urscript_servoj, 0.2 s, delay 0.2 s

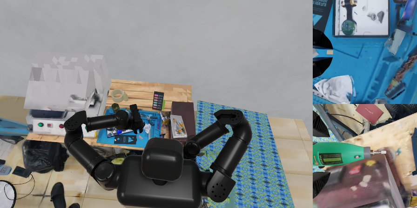R joints -117 -30 138 -153 -130 33 -77, 239 -174 49, 47 -15 -87, 83 -28 49, 61. L joints 94 124 79 -122 165 3 78, 359 164 25, -1 0 -100, 33 -95 -1, 15. Camera -111 25 1190, 52 2 -85, 8 -100 3
servoj([-2.0371, -0.5305, 2.4130, -2.6628, -2.2720, 0.5745, -1.3494]) # right
rq_move(90) # right
servoj([1.6447, 2.1627, 1.3838, -2.1247, 2.8878, 0.0606, 1.3691]) # left
rq_move(216) # left

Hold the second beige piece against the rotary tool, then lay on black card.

servoj([-2.0401, -0.4901, 2.4693, -2.6360, -2.2207, 0.5329, -1.3091]) # right
rq_move(93) # right
servoj([1.6468, 2.1697, 1.3676, -2.1100, 2.8764, 0.0595, 1.3545]) # left
rq_move(218) # left
